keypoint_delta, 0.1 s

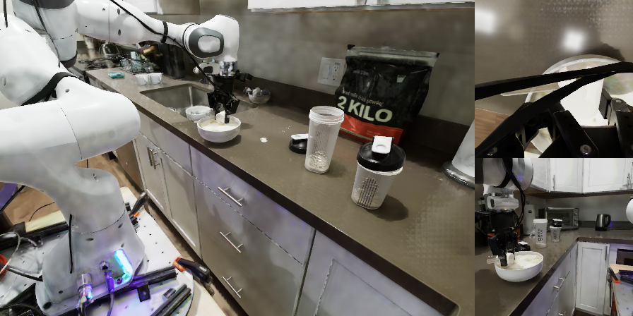R -60 339 888, -8 100 -2, 80 5 -59, 45. Camera 408, 0 50 86, 100 0 0

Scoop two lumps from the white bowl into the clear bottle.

R512507497540503470475497517
